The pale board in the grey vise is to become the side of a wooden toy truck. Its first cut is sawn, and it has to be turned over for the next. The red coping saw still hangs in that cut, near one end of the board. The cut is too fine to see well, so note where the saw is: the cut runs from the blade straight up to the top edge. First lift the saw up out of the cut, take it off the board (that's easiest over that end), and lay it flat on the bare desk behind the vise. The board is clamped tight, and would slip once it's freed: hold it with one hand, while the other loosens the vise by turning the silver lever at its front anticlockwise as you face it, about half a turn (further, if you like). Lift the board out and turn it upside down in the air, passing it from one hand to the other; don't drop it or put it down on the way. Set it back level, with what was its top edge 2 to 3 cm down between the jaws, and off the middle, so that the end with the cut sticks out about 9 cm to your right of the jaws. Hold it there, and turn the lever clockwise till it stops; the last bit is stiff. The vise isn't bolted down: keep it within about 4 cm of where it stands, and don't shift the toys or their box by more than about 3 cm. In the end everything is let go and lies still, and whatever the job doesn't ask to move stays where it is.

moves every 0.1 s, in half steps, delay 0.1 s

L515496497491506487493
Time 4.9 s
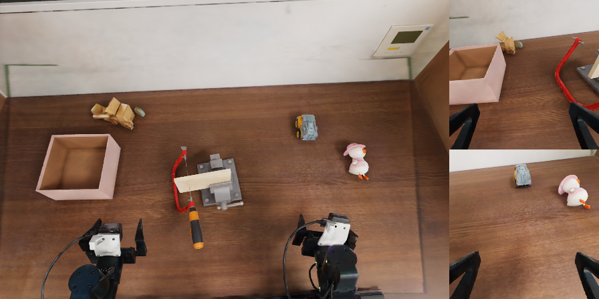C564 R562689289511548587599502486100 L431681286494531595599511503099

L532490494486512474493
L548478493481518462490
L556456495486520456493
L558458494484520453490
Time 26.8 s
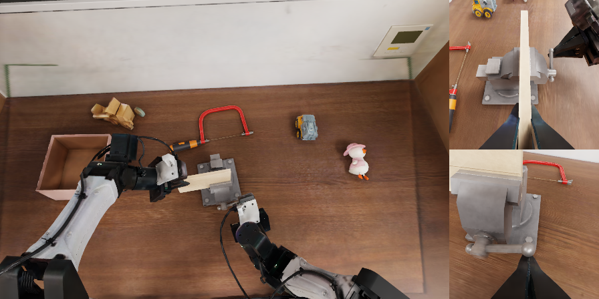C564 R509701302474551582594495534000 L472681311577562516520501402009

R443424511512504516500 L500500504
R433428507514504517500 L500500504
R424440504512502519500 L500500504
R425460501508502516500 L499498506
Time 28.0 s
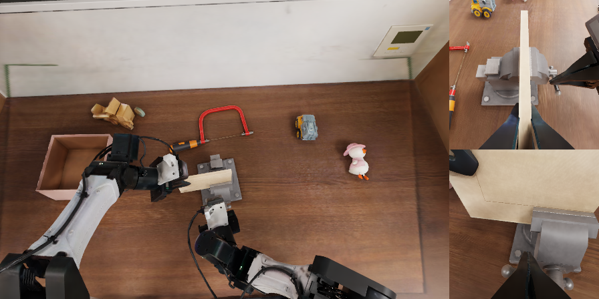C564 R489697302475544586595496530000 L473681311577562516520500402009

R481530489498496504500 L498494504
R486528485497496502500 L498494504
R490530485496496500500 L498494504
R493532485496496500500 L498494504
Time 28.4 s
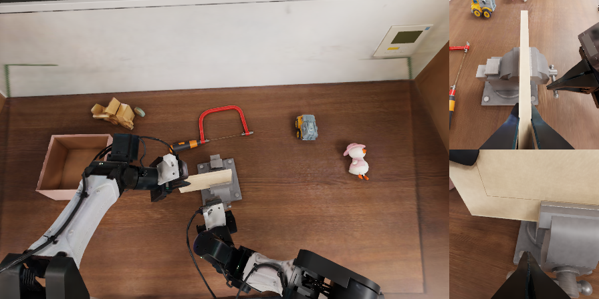C564 R487700302473543586595498530000 L473681311577562516520500402009

R495534484496496500500 L498494504
R496538483494496499500 L499494503
R496538483494496499500 L499496503
R498532482493496497500 L499496503
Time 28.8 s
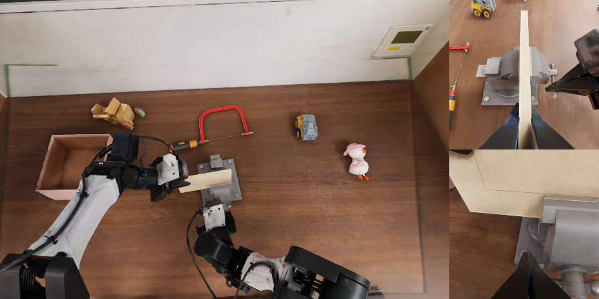C564 R486702303473542587595499530000 L473681311577562516520500402009

R498526482493496497500 L499496503
R497520485494496499500 L499496503
R496522483494496499500 L499496503
R496522483494496499500 L499496503
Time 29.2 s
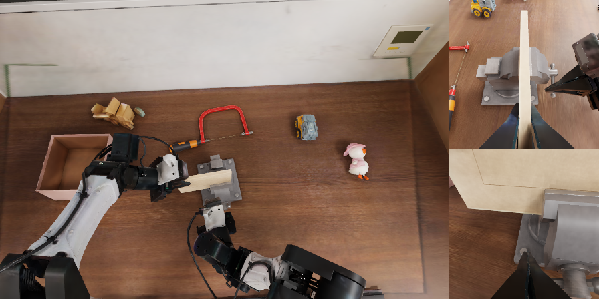C564 R487703302473542587595499530000 L473681311577562516520500402009

R499518487494496499500 L498496501
R499510491 L499496503
R498504497 L498496501
L498496501
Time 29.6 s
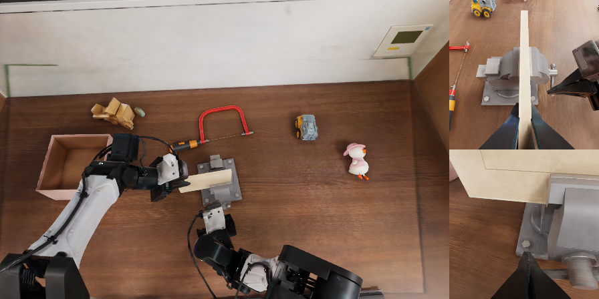C564 R486705301472544585595499532000 L473681311577562516520500402009

L498496501
L498496501
L498496501
L498496501
R505492485 L498476501
R509486470 L498454501
R516476461 L500440500502498499492
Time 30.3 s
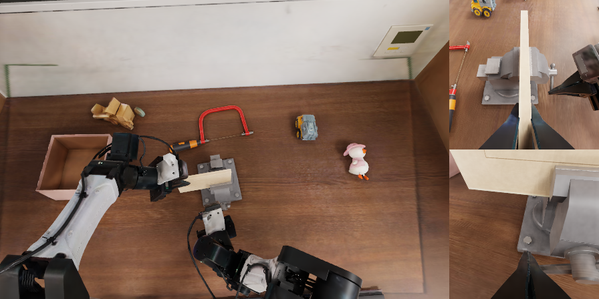C564 R487707298472547583594497534000 L472679311576563516520500402009

R517462463507504507500 L504436500
R532444484502508525514 L512444504496486491492
R552436503494512539507 L519452507490476488491
R565430516489514550505 L527462504479466482491
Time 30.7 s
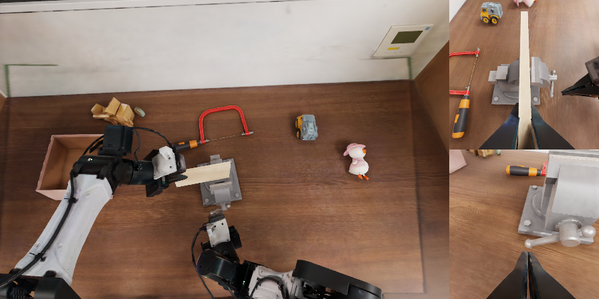C564 R492703292469547583594502534008 L472667315574562526527509404009

R563434517485510555500 L535488485462464477492
R558440513483506556505 L541510479453464471492
R554442510482502557500 L546528468446464468492
R550442511483498558506 L545536466442466466492
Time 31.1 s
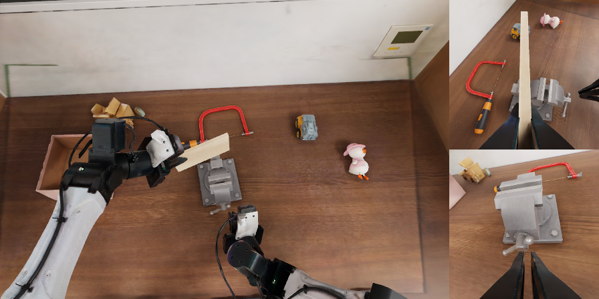C564 R504695294465546582593525525010 L473658319573555541545506411009

R546442509486496559505 L543538468443468463492
R539442506487492558507 L543540470444470460492
R534444504487490558505 L543544470444472460492
R529442505490488559508 L543548470444474457492
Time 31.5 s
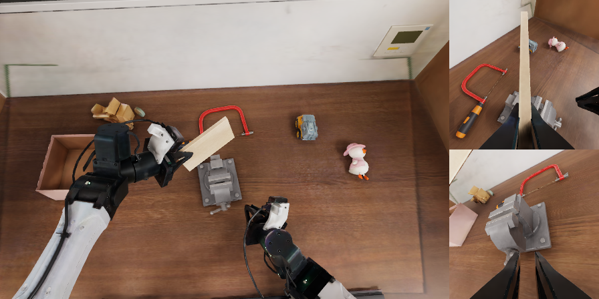C564 R517686298456540581582555517019 L478653321574544551562485423009

R525442503490484559506 L541550471444476457492
R518444503492480558508 L538556471444480457492
R511442502495478558505 L539558472446482456492
R503438505497476559508 L540562474445486455492
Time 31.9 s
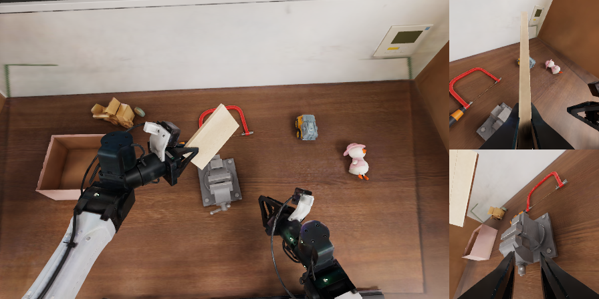C564 R525678302447528580562577514029 L482649322575532558566464434009

R499442506496474557506 L539566475445488455492
R492448510492472555508 L537568476445490455492
R487448513494470554506 L537572476445492455492
R477444520494468554500 L538576478445496455492
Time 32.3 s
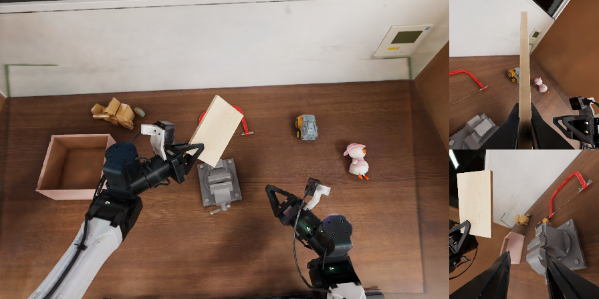C564 R526670306435510575536591519040 L485646323576517562559442444009

R471442526495468551500 L538582481445498455492
R466444532494468542500 L535592485445502462492
R467444533496472534500 L534602486443504470492
R470448531499476524500 L531602485448506479492
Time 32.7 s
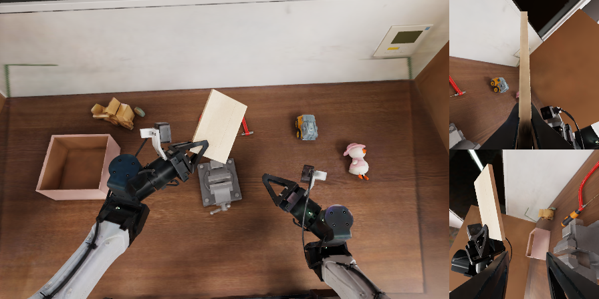C564 R522664312424495565511597520040 L488644323577504563544424451009

R473454524500480519500 L530596483456506483492
R476456518504484514500 L527594483462508489492
R485462510505490508500 L531598485459508481492
R492468505508494505500 L535596487456510471492
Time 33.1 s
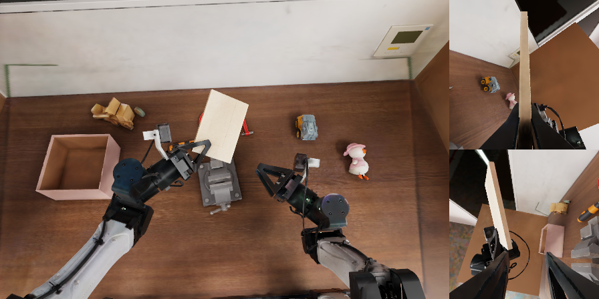C564 R519662315420491559502598517040 L489644324577499564536418455009

R495470503511496502500 L534602486454510480492
R498472504510498501500 L534606486450512477492
R498472504512498500500 L534596486454512473492
R498470504512498500500 L532598487455512479492
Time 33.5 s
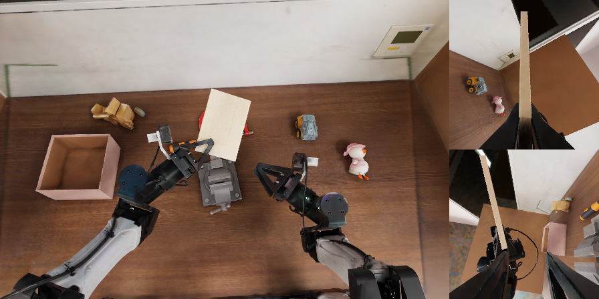C564 R518661315419490558500599516040 L491643324577489563520411459009

R499476503510498501500 L533606488452514476492
R500482500507500500500 L535598487454516473492
R499490498 L532598487455516481492
R500492500 L529602486457514492492
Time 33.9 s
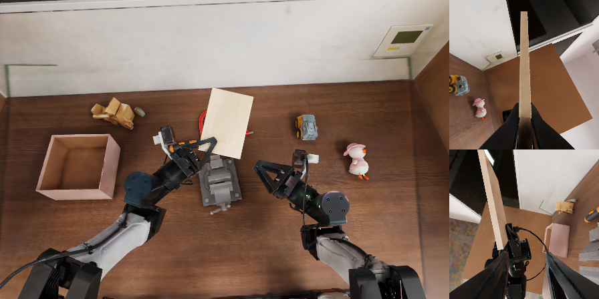C564 R518659316419488557500598519040 L493644325577479561503407464009

R500494500 L522592483465512501492
R500496500 L522590483470510505492
L524592482471510507492
L524590482474510507492
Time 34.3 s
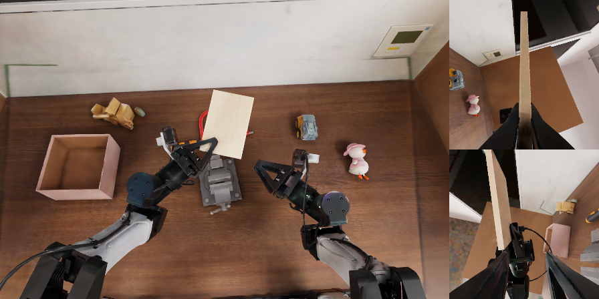C564 R518658316419488557500598520040 L493646325577479561498405470009

L519574485478508507492
L511542491487504506492
L506518494495502503492
L502508496
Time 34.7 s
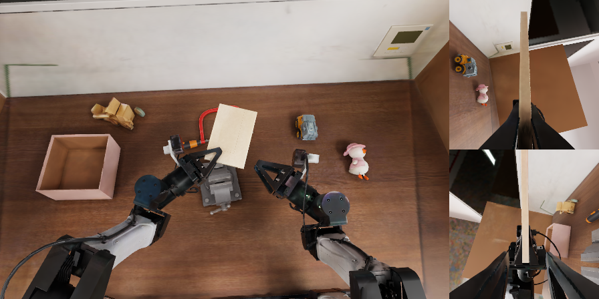C564 R518658316419488557500598521040 L495655324579487561499402480009

L501504497
hold
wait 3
R483498514500500500496
R464496525500500500495
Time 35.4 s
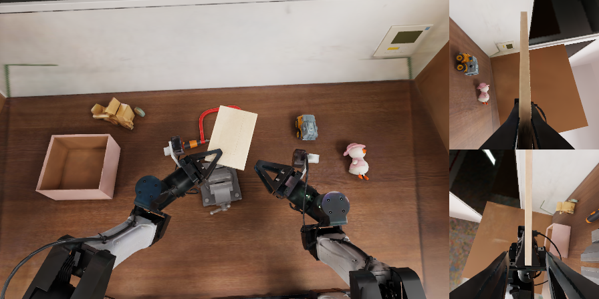C564 R517658316419488557500598521039 L495656323579488560500402481009

R470498527
R476506532496504500493
R479510535494506499494
R477510534494504499500
